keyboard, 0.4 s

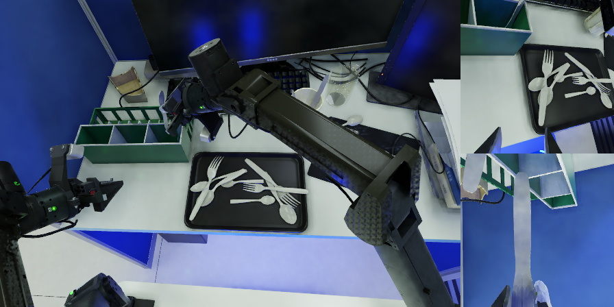R -182 492 410, -81 50 31, -39 -6 -92, 15. L -280 517 235, 51 63 59, 85 -47 -24, 30. Camera 723, -8 87 49, 100 9 0

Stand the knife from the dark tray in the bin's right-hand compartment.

R> d2 f43 w1 x15 L> x1
